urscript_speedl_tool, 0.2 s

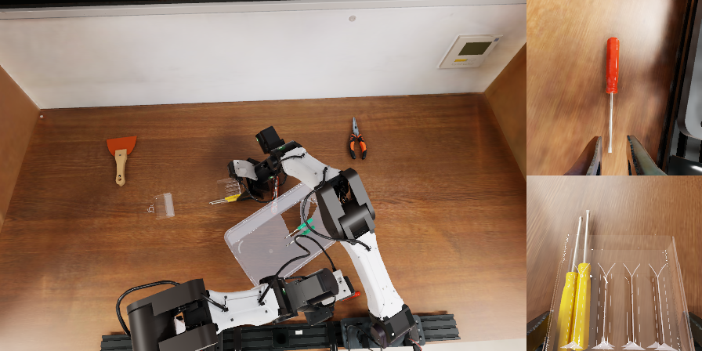R -71 925 418, -74 65 -19, -24 1 97, 75. L 174 889 90, 61 79 5, 31 -18 -93, 17. Camera 940, 1 89 45, 100 -1 0

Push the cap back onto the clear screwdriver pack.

speedl(in_tool([0.000, 0.000, 0.000, 0.00, 0.00, 0.00]), a=5) # right
rq_move(91) # right
speedl(in_tool([0.102, 0.005, -0.155, 0.04, 0.17, 0.16]), a=5) # left
rq_move(207) # left
